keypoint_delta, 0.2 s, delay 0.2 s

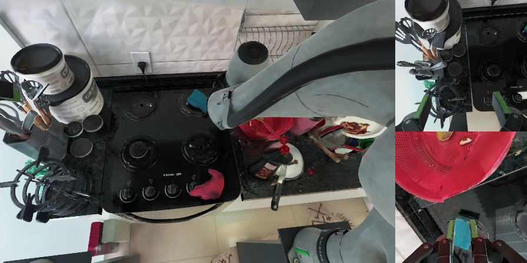R 152 635 481, 4 95 31, -32 30 -90, 26. L -375 322 239, -5 87 48, 100 1 7, 91. Camera 790, 4 88 48, 100 -5 0

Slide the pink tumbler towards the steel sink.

R550478450480503495538497503 L500500500
